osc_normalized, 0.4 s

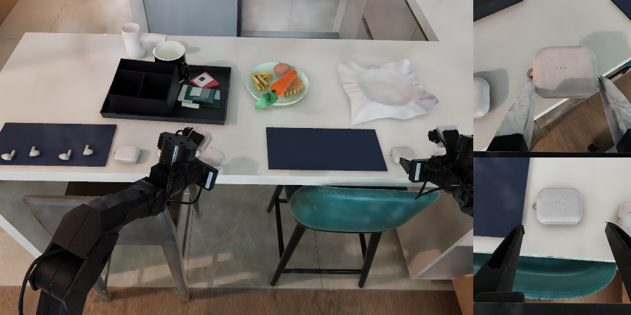R 563 -416 60, 82 11 -57, 14 -99 1, 79. L 526 98 50, 75 -38 -54, -46 -89 0, 60. Camera 5 15 751, 61 2 -79, 6 -100 2

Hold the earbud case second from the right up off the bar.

[0.036, -0.009, -0.009, -0.002, 0.008, -0.035, -0.59, 0.086, 0.020, -0.120, 0.028, 0.055, 0.095, 0.62]
